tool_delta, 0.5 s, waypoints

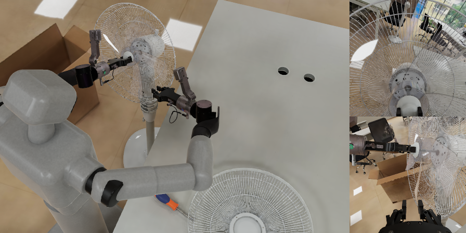R -72 1323 1050, -71 28 65, 70 26 66, 22. L -211 1302 1203, 51 42 75, 85 -39 -36, 33. Camera 1505, 0 82 57, 100 0 0

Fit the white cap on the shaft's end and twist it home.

R500500500500500500499 L502501502500500538467
